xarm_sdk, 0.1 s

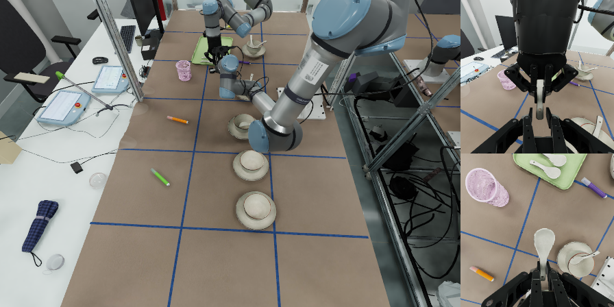R 505 -95 189, -8 12 -99, -95 -32 3, 16. L 493 -59 184, 24 -73 -64, -94 -33 1, 34. Camera 385 1103 1016, 2 -57 -82, -100 -4 0
right.set_servo_cartesian([504.6, -95.5, 188.7, 178.0, 8.2, -71.5])
right.set_gripper_position(159)
left.set_servo_cartesian([493.1, -58.7, 184.3, 178.8, -50.0, -70.0])
left.set_gripper_position(327)

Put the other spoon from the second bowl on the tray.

right.set_servo_cartesian([511.2, -117.0, 190.8, 178.0, 8.1, -73.0])
right.set_gripper_position(0)
left.set_servo_cartesian([486.2, -42.6, 196.1, 178.3, -49.4, -69.4])
left.set_gripper_position(326)
